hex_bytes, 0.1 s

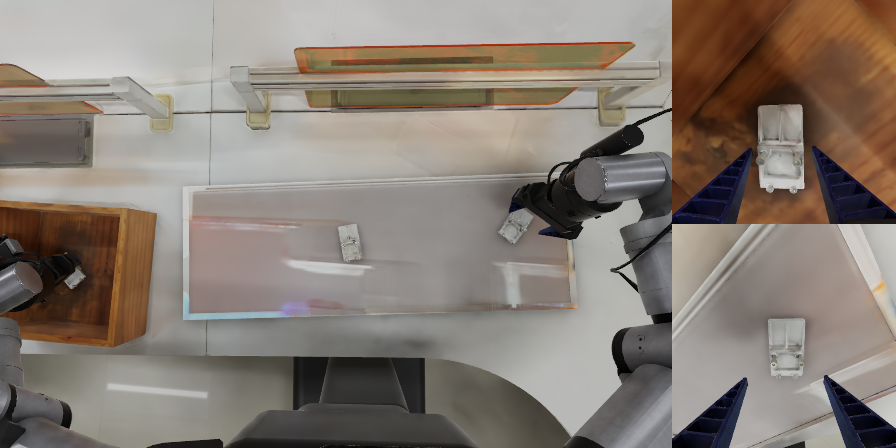R 384 915 61, -9 99 -11, 80 0 -60, 77. L -690 978 -55, -25 96 13, 72 10 68, 61. Camera 1011, -4 100 6, 100 4 0

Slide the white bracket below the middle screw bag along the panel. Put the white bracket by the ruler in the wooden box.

8008008008008008003E18447E174E80780B80466E
